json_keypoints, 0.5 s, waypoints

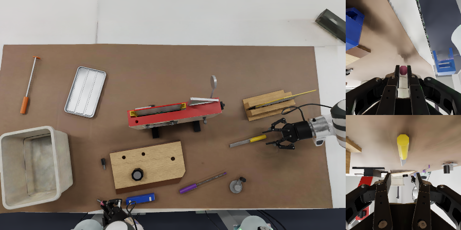R 456 -427 69, -21 85 -48, -97 -24 0, 47. L 168 297 31, 28 70 -66, -92 38 1, 16. Camera 451 16 885, 13 -3 -99, -1 -100 3
{"right": {"points": [481.4, -528.9, 126.2, 488.8, -418.6, 68.6, 423.5, -434.7, 68.6]}, "left": {"points": [134.2, 213.0, 110.9, 151.2, 303.3, 31.7, 184.1, 289.7, 31.2]}}

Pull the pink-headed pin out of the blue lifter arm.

{"right": {"points": [481.6, -528.8, 126.2, 489.2, -418.5, 68.7, 423.5, -434.7, 68.6]}, "left": {"points": [137.2, 212.8, 99.5, 145.3, 308.6, 22.2, 198.8, 286.9, 22.4]}}
